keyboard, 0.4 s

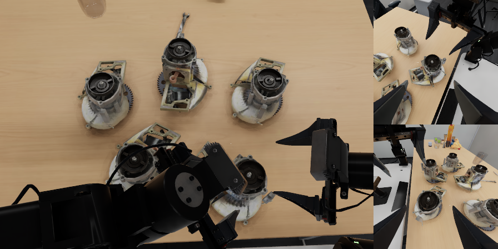R 176 533 163, -87 47 18, 18 -3 98, 87. L 57 509 123, 65 66 39, 50 1 -87, 87. Camera 709, 1 91 42, 100 -1 0

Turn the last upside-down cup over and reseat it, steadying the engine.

esc
